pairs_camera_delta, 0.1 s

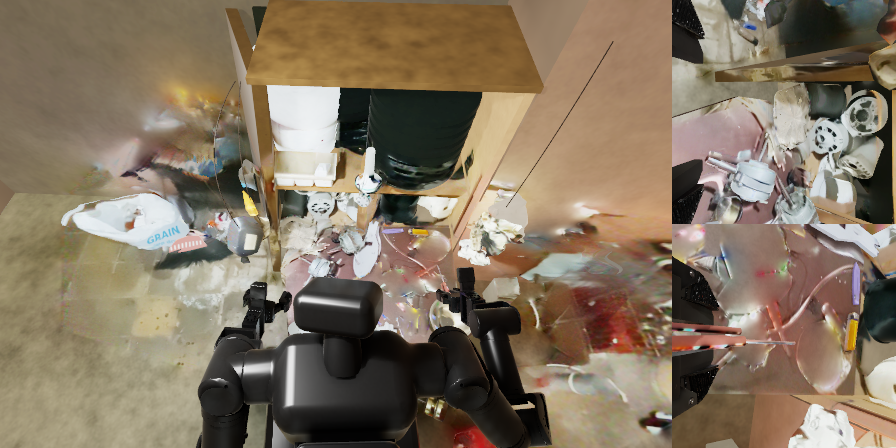R 406 249 1349, -5 -7 100, 100 -8 5, 23. L -222 228 1297, 9 -35 93, 99 11 -6, 82. Camera 1389, 0 -55 -83

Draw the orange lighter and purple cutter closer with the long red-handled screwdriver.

R: position x=-10 y=-34 z=+17 rotation rx=-2.1 ry=+0.7 rz=+0.6 grip=-23
